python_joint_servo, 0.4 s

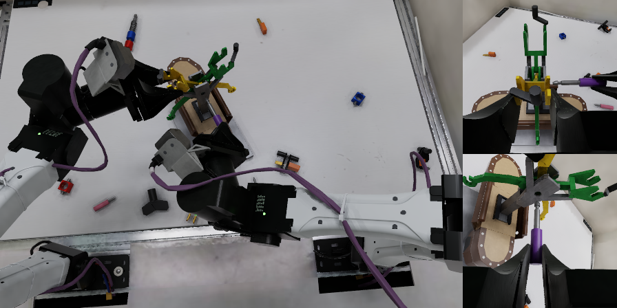R joints 76 82 50 6 63 -22, 233 -16 206, 96 19 -21, 28 -66 70, 14. L joints -19 73 45 22 48 5, 309 63 253, 38 -92 -7, -93 -38 -1, 35. Camera -30 -28 804, 33 -1 -94, -7 -100 -1
right.servo_j([1.328, 1.438, 0.879, 0.099, 1.093, -0.386])
right.gripper.move(0.014)
left.servo_j([-0.336, 1.280, 0.792, 0.378, 0.840, 0.089])
left.gripper.move(0.035)

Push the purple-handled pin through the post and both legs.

right.servo_j([1.321, 1.446, 0.882, 0.131, 1.089, -0.390])
right.gripper.move(0.000)
left.servo_j([-0.333, 1.276, 0.783, 0.375, 0.846, 0.086])
left.gripper.move(0.000)
